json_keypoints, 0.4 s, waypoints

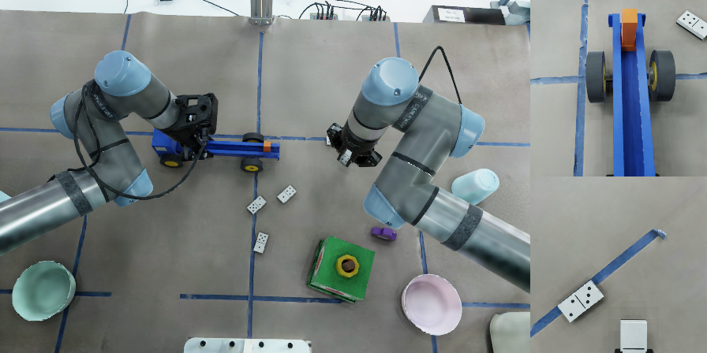R 526 -218 50, 0 0 -100, -63 -78 0, 21. L 549 115 42, 0 -35 -94, -100 1 -1, 33. Camera 195 -22 807, 35 0 -94, 2 -100 1
{"right": {"points": [526.3, -217.9, 169.5, 539.3, -201.4, 49.6, 513.3, -233.6, 49.5]}, "left": {"points": [548.2, 156.4, 155.0, 521.9, 115.4, 42.1, 575.2, 114.7, 42.6]}}

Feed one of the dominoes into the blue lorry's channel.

{"right": {"points": [530.7, -199.0, 169.2, 533.3, -189.1, 49.2, 527.8, -208.3, 49.2]}, "left": {"points": [549.2, 156.5, 155.3, 538.4, 115.6, 42.6, 558.5, 115.0, 42.7]}}
